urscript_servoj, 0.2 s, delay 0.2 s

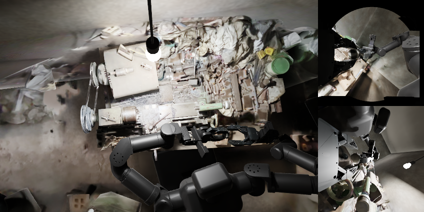R joints -33 -116 92 -137 -90 -38 63, 224 -199 283, 26 96 10, 85 -18 -49, 71. L joints 80 143 74 -131 34 -2 -12, 228 -182 286, -22 -92 -34, -59 40 -71, 43. Camera 370 152 1490, 8 -2 -100, -24 -97 0
servoj([-0.5817, -2.0196, 1.6067, -2.3906, -1.5716, -0.6566, 1.0952]) # right
rq_move(88) # right
servoj([1.3938, 2.4994, 1.2910, -2.2823, 0.5856, -0.0330, -0.2121]) # left
rq_move(153) # left

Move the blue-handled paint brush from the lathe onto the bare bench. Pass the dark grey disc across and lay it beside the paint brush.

servoj([-0.5810, -2.0038, 1.6077, -2.4010, -1.5595, -0.6623, 1.0746]) # right
rq_move(185) # right
rq_move(255) # left
